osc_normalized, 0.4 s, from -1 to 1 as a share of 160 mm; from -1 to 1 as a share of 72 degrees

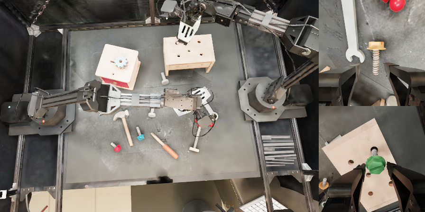R 235 -115 182, 9 21 -97, 91 -41 0, 33. L 17 -148 46, 29 -16 -94, -45 84 -28, 38. Camera -216 2 931, 23 -1 -97, -6 -100 0

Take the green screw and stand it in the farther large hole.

[0.007, 0.018, -0.023, -0.002, 0.001, 0.000, 0.41, -0.002, -0.002, -0.003, 0.000, 0.000, 0.000, -0.28]
